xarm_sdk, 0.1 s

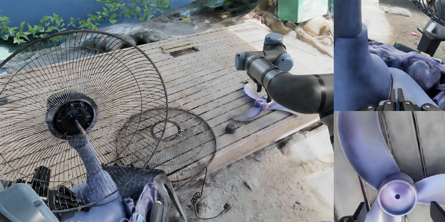R 666 -862 72, -7 -2 -100, 96 -26 -6, 87. L 476 98 208, -38 -80 -47, -93 31 21, 7. Camera -86 167 1065, 62 -39 -67, -53 -84 0
right.set_servo_cartesian([666.2, -862.0, 71.6, -176.5, 2.3, 75.2])
right.set_gripper_position(844)
left.set_servo_cartesian([476.2, 98.2, 207.6, 156.3, -59.0, -88.1])
left.set_gripper_position(64)

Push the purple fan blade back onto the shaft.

right.set_servo_cartesian([666.2, -862.1, 63.1, -176.7, 2.1, 75.1])
right.set_gripper_position(850)
left.set_servo_cartesian([476.1, 98.0, 207.6, 156.3, -59.0, -88.2])
left.set_gripper_position(62)
